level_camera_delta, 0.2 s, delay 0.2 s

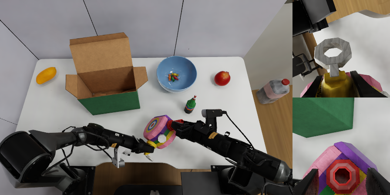R 99 642 176, -60 60 53, 77 61 18, 49. L -16 725 99, 87 46 -18, -43 88 20, 28. Camera 862, -3 91 41, 100 4 0

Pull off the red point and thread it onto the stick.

R492510508497500497501 L500500500500500500472
